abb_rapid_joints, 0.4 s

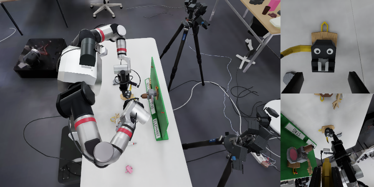R joints -40 -84 31 -131 73 -55 -112, 254 -121 342, -6 65 -76, -91 28 31, 16. L joints -72 59 -95 -120 49 62 18, 212 168 122, 0 0 -100, -32 -95 0, 75. Camera 231 -695 1285, 7 57 -82, 99 -13 0
T_ROB_R: MoveAbsJ [-40.4,-84.1,30.6,-130.6,73.1,-54.7,-111.7], vmax, fine, tool0;
T_ROB_R: g_MoveTo 15.7;
T_ROB_L: MoveAbsJ [-72.4,58.6,-94.7,-120.5,48.9,61.6,17.6], vmax, fine, tool0;
T_ROB_L: g_MoveTo 74.8;

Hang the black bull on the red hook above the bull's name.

T_ROB_R: g_MoveTo 0.0;
T_ROB_L: MoveAbsJ [-73.2,59.4,-95.7,-120.7,48.9,61.1,19.0], vmax, fine, tool0;
T_ROB_L: g_MoveTo 75.8;
